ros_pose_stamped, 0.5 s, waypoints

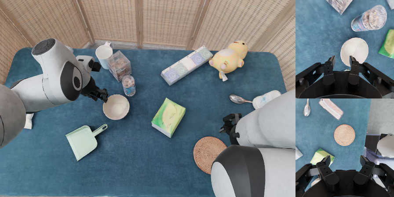R 332 -234 299, -1 -1 -100, -99 -11 1, 79. L 520 204 110, -5 -24 -97, -19 -95 25, 40. Camera 246 -8 838, 37 1 -93, 7 -100 1
right_pose: {position: {x: 0.3317, y: -0.2342, z: 0.2987}, orientation: {x: 0.746, y: -0.666, z: -0.001, w: 0.007}}
right_gripper: {position: 0.0787}
left_pose: {position: {x: 0.5202, y: 0.2042, z: 0.1103}, orientation: {x: 0.988, y: -0.096, z: -0.014, w: 0.124}}
left_gripper: {position: 0.0400}

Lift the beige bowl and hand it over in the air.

right_pose: {position: {x: 0.3817, y: -0.1659, z: 0.2958}, orientation: {x: 0.871, y: -0.489, z: -0.025, w: -0.030}}
right_gripper: {position: 0.0663}
left_pose: {position: {x: 0.5191, y: 0.1961, z: 0.0545}, orientation: {x: 0.987, y: -0.101, z: -0.013, w: 0.124}}
left_gripper: {position: 0.0341}
